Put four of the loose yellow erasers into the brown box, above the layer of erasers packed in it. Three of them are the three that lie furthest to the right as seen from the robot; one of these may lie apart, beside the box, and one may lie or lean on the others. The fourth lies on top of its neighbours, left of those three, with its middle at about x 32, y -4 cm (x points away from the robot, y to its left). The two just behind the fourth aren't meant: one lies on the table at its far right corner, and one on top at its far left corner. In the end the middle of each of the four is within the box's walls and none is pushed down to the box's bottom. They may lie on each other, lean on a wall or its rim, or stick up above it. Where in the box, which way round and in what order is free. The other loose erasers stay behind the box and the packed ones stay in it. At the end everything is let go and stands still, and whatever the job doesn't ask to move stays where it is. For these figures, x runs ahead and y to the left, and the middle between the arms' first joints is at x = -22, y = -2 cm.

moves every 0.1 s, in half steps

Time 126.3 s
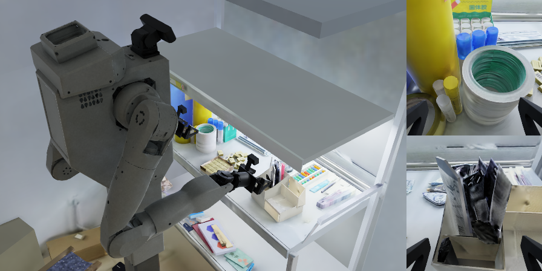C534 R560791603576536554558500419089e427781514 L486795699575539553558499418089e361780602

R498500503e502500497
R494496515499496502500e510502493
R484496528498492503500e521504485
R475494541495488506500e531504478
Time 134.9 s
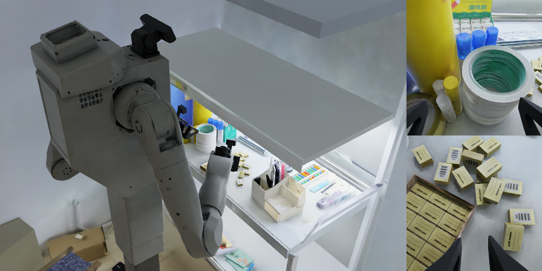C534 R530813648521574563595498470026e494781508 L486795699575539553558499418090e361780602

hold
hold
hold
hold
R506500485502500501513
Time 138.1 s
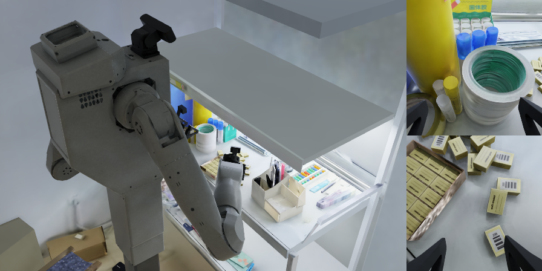C534 R533814634510577563598502482056e513765493 L486795699575539553558499418090e361780602

R528508506482474497494e588454525
R530510502482474497491e589450528
R522514501481474499500e582450530
R524510501484480498500e565458526
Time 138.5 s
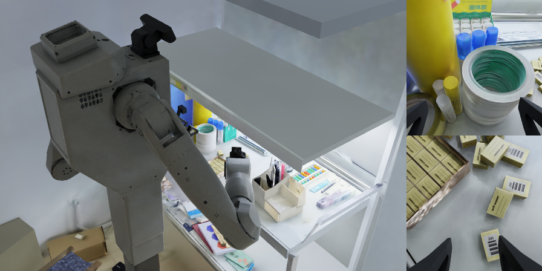C534 R534817635501582557600502496046e524759497 L486795699575539553558499418090e361780602

R527508500487480498500e561460528
R526506502487478498500
R524504501488484496500
R522504501487482498500
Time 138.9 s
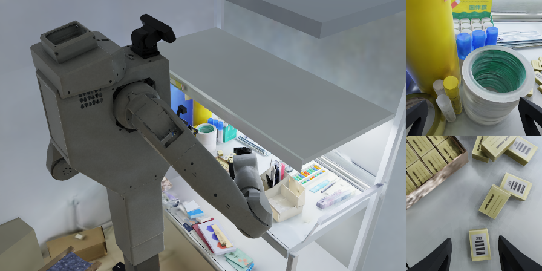C534 R538819635494588548599501511046e535752502 L486795699575539553558499418090e361780602

R511508498484476501500e554456535
R510506497488484499500e541466525
R519492504495494496500e525478513
R516492505
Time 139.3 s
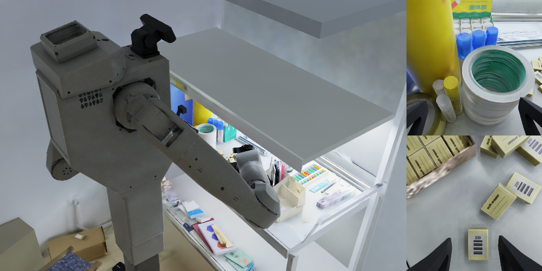C534 R539819635490590542598502520046e541747506 L486795699575539553558499418090e361780602

R506500499
R496506495
R496506495
R498506496
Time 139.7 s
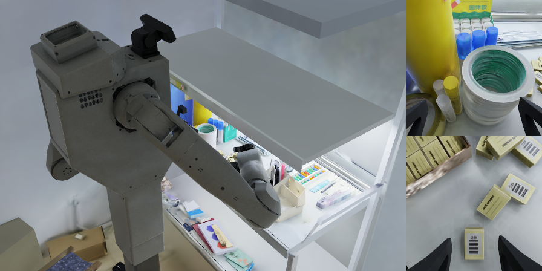C534 R539819635490590542598502520046e541747506 L486795699575539553558499418090e361780602

R498504499
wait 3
R497508500
R497514500
R497518500
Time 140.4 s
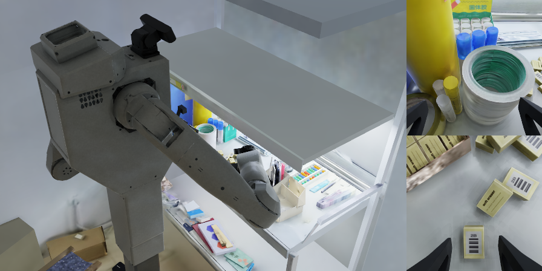C534 R539821634490591541598502520046e541747506 L486795699575539553558499418090e361780602

R500514500
R499512504e512488507
R499512504e515484506
R504506505
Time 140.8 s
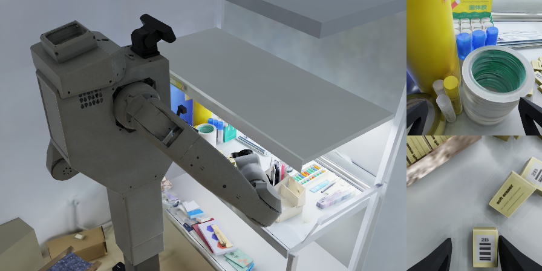C534 R537825633489591540598504520046e542747507 L486795699575539553558499418090e361780602

R513494509
R506496505
R502496504
R502496504
R502498504
hold
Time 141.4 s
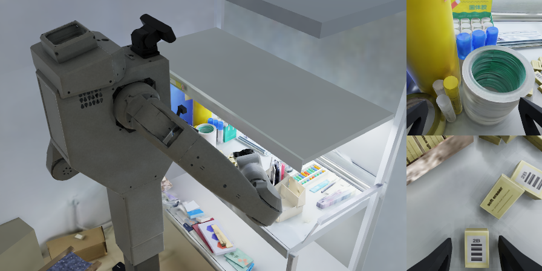C534 R539825633490591541598502520046e542746507 L486795699575539553558499418090e361780602

R504496505501500498484
R505494506501500498484
R502496504500500500478
R500498503500500500488
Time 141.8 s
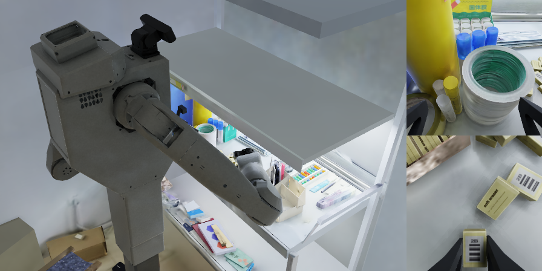C534 R539824634490591541598502520022e543746507 L486795699575539553558499418090e361780602

R499500502500500500494
R499500502500500500495
R498500503502500501495
R499500502502500501495
R500484500500500500505e512484501
R500466500e518476499
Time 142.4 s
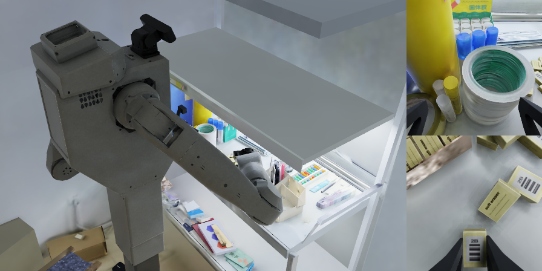C534 R538823634489591541598503520022e543745507 L486795699575539553558499418090e361780602

R501444506506504499500
R505436506513508499500
R478452516514510501500
R448474524512508504500
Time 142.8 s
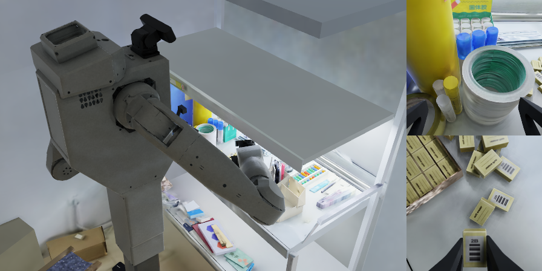C534 R539811638495587549599499513022e544743505 L486795699575539553558499418090e361780602

R437494521508504506500e495512506
R432498532511504505500e495516516
R445496541513506502500
R454492546514508501500
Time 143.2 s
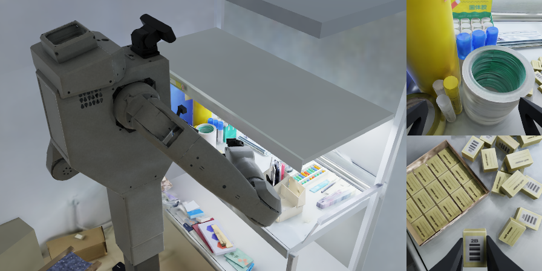C534 R529811644496583555600499509022e542747507 L486795699575539553558499418090e361780602

R441502536512506504500
R441510526509504504500e490520517
R453510520506504505500e497510518
R470500520506502502500
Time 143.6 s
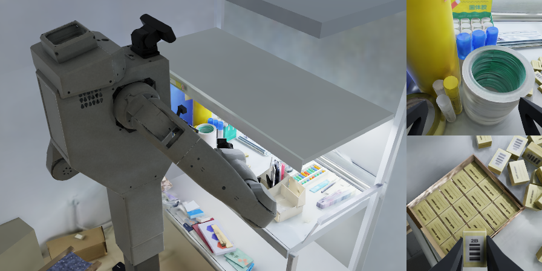C534 R519814649495580559600502505022e539752511 L486795699575539553558499418090e361780602

R488490523508504499500
R487500515507504500500
R484510508506502502500e501502506
R484516505506502502500e502498504
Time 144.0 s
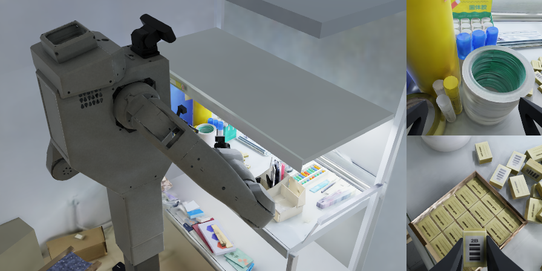C534 R516814652497577564600502503022e538754512 L486795699575539553558499418090e361780602

R489514505506504502500
R498508509507506500500
R495508506504504501500
R492510501
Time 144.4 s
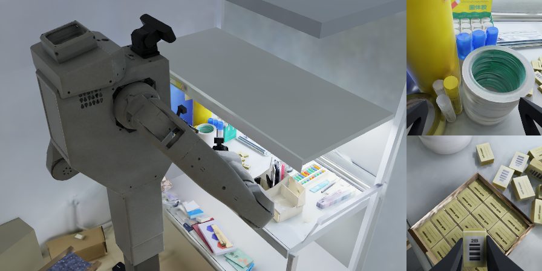C534 R515815653498575566600502501022e538754512 L486795699575539553558499418090e361780602

R496504499
R498502499
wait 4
R500506500
R500512500
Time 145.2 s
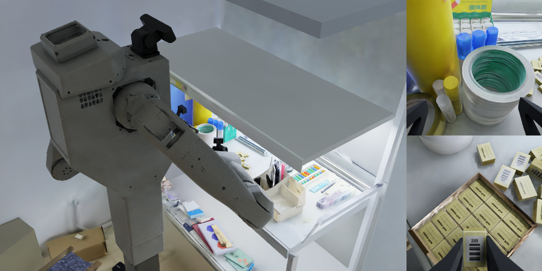C534 R515815654499574567600502500022e537755513 L486795699575539553558499418090e361780602

R500516500
R497516498
R496514499
R494510501500500500514
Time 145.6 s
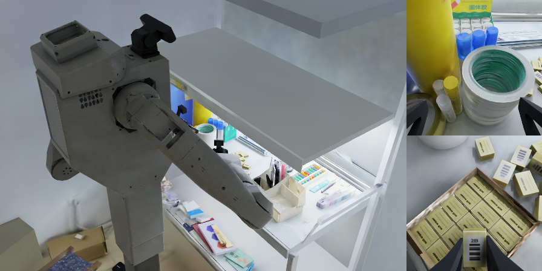C534 R516818653499574567600501500023e537755513 L486795699575539553558499418090e361780602

R497504500500500500512
R494502501502498501508
hold
hold
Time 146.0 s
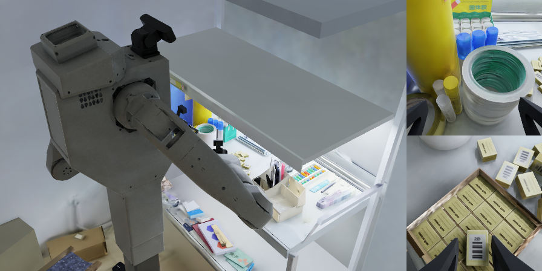C534 R515818654499574567600502500032e536756512 L486795699575539553558499418090e361780602

hold
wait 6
R511484498508512499500
R521468495518524496500
R541472485521528495509
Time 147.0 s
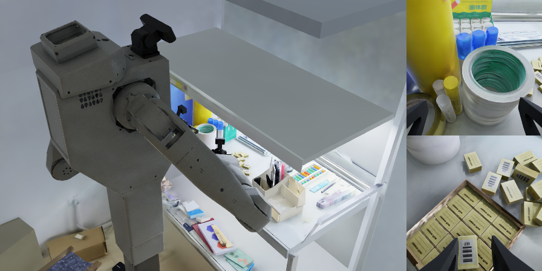C534 R518814654507568573600500491034e535756510 L486795699575539553558499418090e361780602

R555490473518524499509
R558500475513518499506
R568502478512520497507
R566500481512520497506
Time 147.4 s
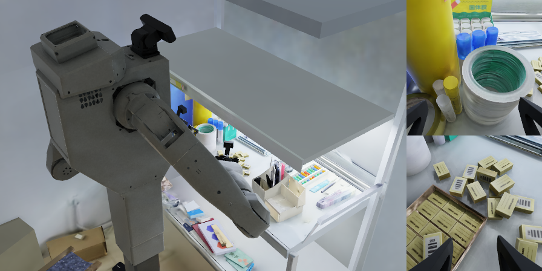C534 R530813650518559578597500477045e533755503 L486795699575539553558499418090e361780602

R563500482512518497500
R540504482507512498500e487502481
R536510484507512498500e482508484
R530510490510514497500
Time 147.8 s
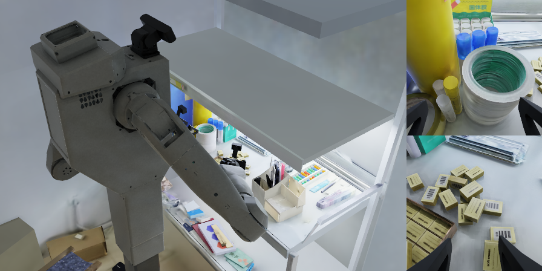C534 R539813648527553580595500468046e531755500 L486795699575539553558499418090e361780602

R524514491508512499500
R519512491507510500500
R518504496507508498500
R517500497507508498500
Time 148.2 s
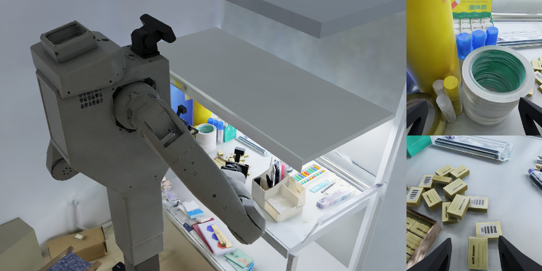C534 R542815646533549580592501462046e529756499 L486795699575539553558499418090e361780602

R510506500
R504512501
R502514501
R500506503
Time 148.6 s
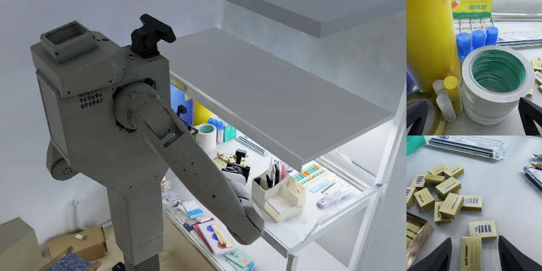C534 R544817646535548580592501460046e528757499 L486795699575539553558499418090e361780602

hold
hold
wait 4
R497508500
R497514500
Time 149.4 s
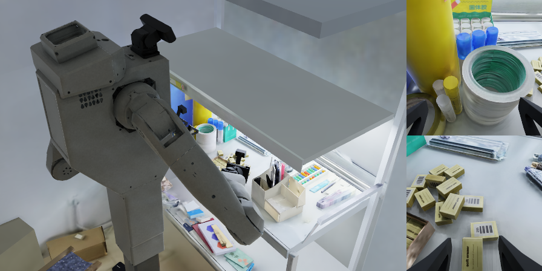C534 R543818646535548581592501460046e528757499 L486795699575539553558499418090e361780602

R500518500
R498516499
R498516499
R498516499
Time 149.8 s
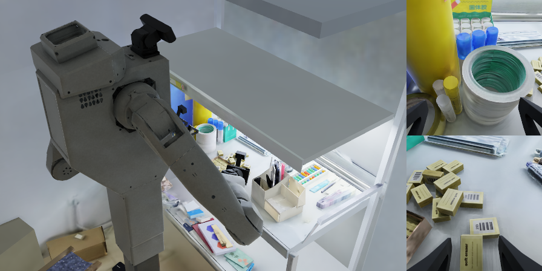C534 R544821646535548581592501460046e527758500 L486795699575539553558499418090e361780602

R498514499
R498508499
hold
hold
hold
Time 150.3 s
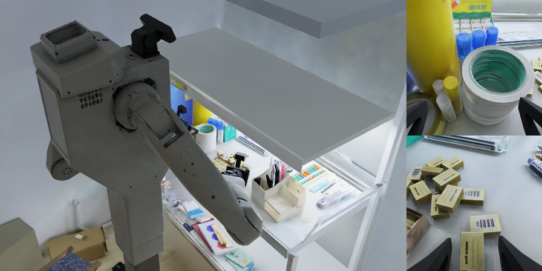C534 R543822646535548581592501460046e527759500 L486795699575539553558499418090e361780602

R497504500500500500484
R496506502500500500484
R496506502499500502477
R497504500499500502487
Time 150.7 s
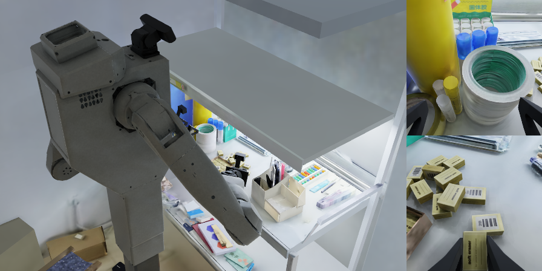C534 R543822647534548581592501460023e526759500 L486795699575539553558499418090e361780602

R498500499500500500494
R500500500500500500495
R500502500500500500495
R500502497500500500495
R501484498500500500505
R500468500
R495448504493502502500
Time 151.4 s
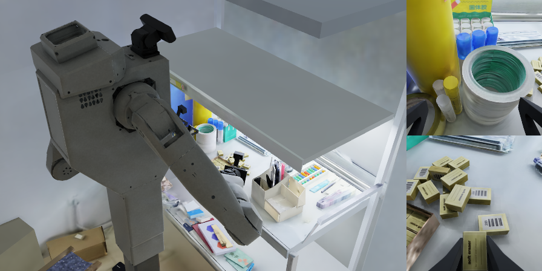C534 R541821646533550580592502460022e527759500 L486795699575539553558499418090e361780602

R496436505489504505500
R480442527490504503500
R459458542492504504500
R448478544492504507500
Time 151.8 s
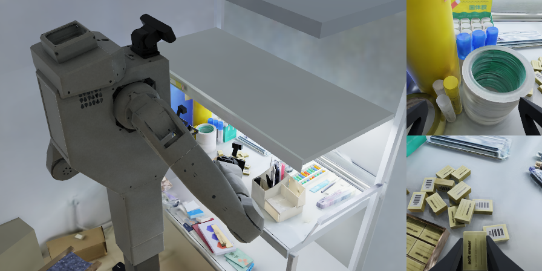C534 R540813649536557574590500456022e528759503 L486795699575539553558499418090e361780602

R435488549492502507500e469546549
R437494548491504506500e463552554
R433498547492504507500
R437500545492502507500
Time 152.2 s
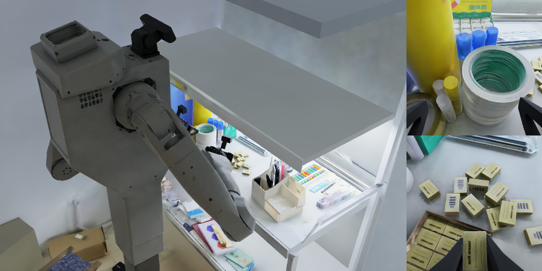C534 R525812658535564569589501454022e522769513 L486795699575539553558499418090e361780602

R451500536494502505500
R462500532494502505500e457538538
R469502525495502504500e451536529
R474504518495504504500
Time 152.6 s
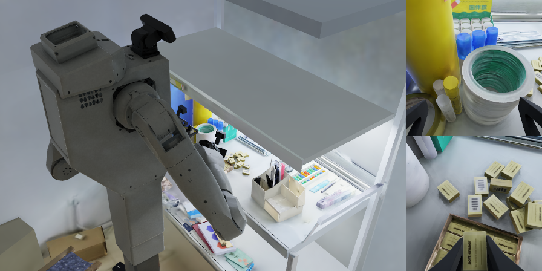C534 R518812664534568565588502453022e515775520 L486795699575539553558499418090e361780602

R477510511495502504500
R488510509496502502500
R495512506496502502500e469518512
R496512505495502504500e465520511
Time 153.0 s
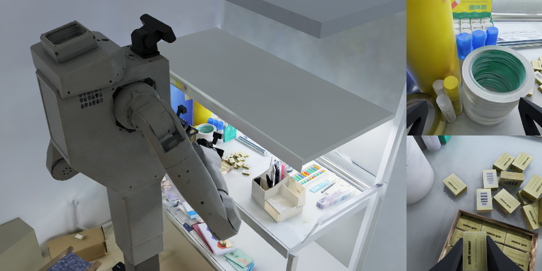C534 R517814665533571562588501452022e511778523 L486795699575539553558499418090e361780602

R491512506495504504500
R485516507495502504500
R494508505
hold
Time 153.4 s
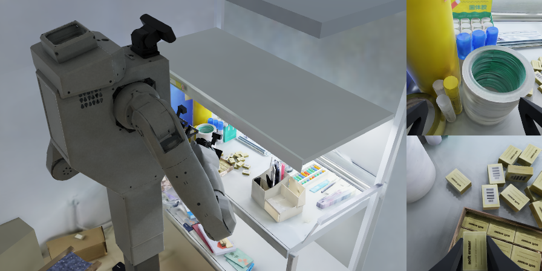C534 R514817666532573560587502451022e507780525 L486795699575539553558499418090e361780602

Re489506502
Re489504502
hold
hold
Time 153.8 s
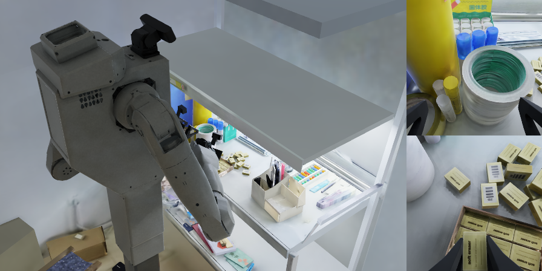C534 R514817666533573560587502450022e506780525 L486795699575539553558499418090e361780602

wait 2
R500504503
R499510502
R502512501
R503510500
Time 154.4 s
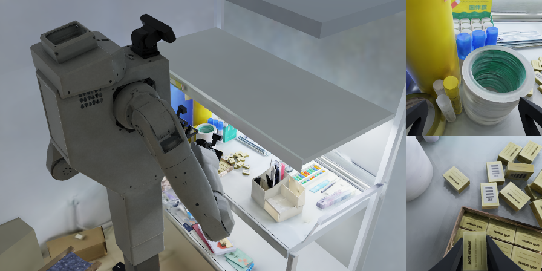C534 R515818666533573560587502450022e505781525 L486795699575539553558499418090e361780602

R500506500500500500514e486506499
R498502499500500500512e486506499
R496502499500500500508
hold
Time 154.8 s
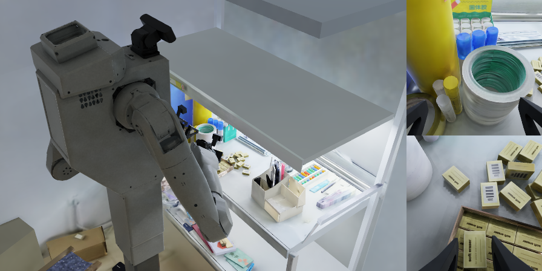C534 R515819666533573560587502450033e504781525 L486795699575539553558499418090e361780602

hold
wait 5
R501484498
R501466498
R527464497500508500506
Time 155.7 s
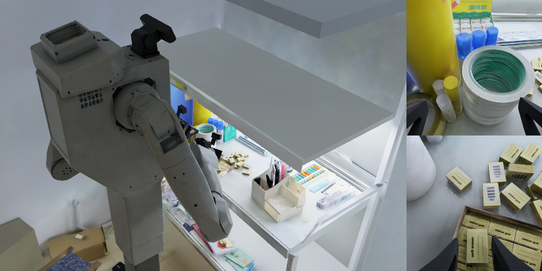C534 R514817666532573560587501451033e504781525 L486795699575539553558499418090e361780602

R556468494500516500506
R573486492500516500512e490504503
R573500492500514500509e492504501
R565510489499512502505
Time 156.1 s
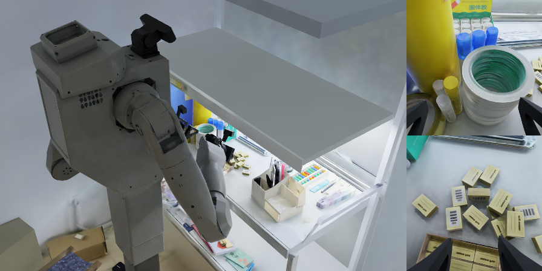C534 R529812664539573556581501442046e504782526 L486795699575539553558499418090e361780602

R546510492499508502500
R542506494499508502500
R542506494500510500500
R541502495500510500500
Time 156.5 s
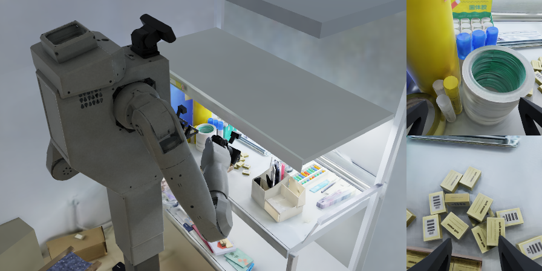C534 R535814663541573554578502438046e504781526 L486795699575539553558499418090e361780602

R534502498500508500500
R526502499
R524500498500504500500e489506505
R521500498e486506505
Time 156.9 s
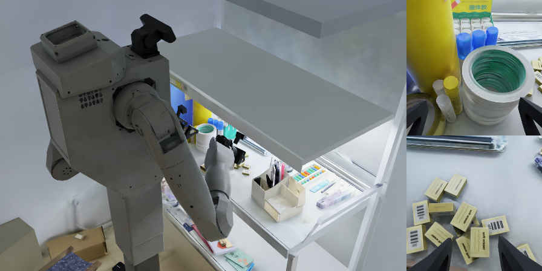C534 R542813662544573552576501435046e504781527 L486795699575539553558499418090e361780602

R511506498
R494520501
R493522500
R497512500
